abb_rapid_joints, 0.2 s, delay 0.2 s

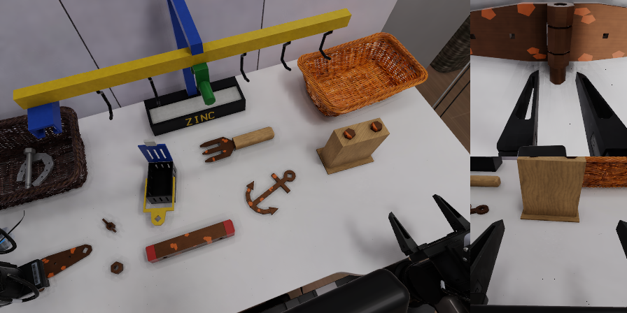R joints -1 0 0 2 1 0, 127 -330 110, 100 0 -7, 0 -100 1, 97. L joints 17 102 -61 43 -1 12, 255 407 20, 3 1 -100, 10 -99 0, 32. Camera 89 50 655, 43 -16 -89, -34 -94 0
T_ROB_R: MoveAbsJ [-0.7,-0.2,-0.3,1.9,1.1,-0.2], vmax, fine, tool0;
T_ROB_R: g_MoveTo 96.8;
T_ROB_L: MoveAbsJ [17.0,102.1,-60.7,43.2,-1.2,12.1], vmax, fine, tool0;
T_ROB_L: g_MoveTo 31.8;

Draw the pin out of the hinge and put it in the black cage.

T_ROB_L: MoveAbsJ [16.9,102.9,-59.2,41.2,-1.5,12.0], vmax, fine, tool0;
T_ROB_L: g_MoveTo 0.0;
